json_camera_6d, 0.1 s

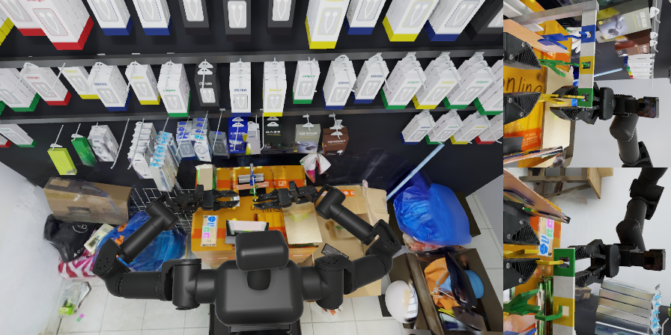R 20 157 1209, -96 20 17, -10 -87 48, 17. L -71 141 1209, 95 -3 32, 19 86 -47, 30. Camera 1275, 0 -48 -88
{"right": {"position": [0.020, 0.157, 1.209], "rotation": [-0.245, -0.443, -0.862, -0.100, -0.873, 0.477], "gripper": 0.017}, "left": {"position": [-0.071, 0.141, 1.209], "rotation": [0.261, -0.505, -0.823, 0.186, 0.862, -0.471], "gripper": 0.030}}

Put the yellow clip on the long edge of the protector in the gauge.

{"right": {"position": [0.020, 0.154, 1.208], "rotation": [-0.245, -0.444, -0.862, -0.099, -0.873, 0.478], "gripper": 0.000}, "left": {"position": [-0.071, 0.141, 1.209], "rotation": [0.261, -0.505, -0.822, 0.186, 0.862, -0.471], "gripper": 0.031}}
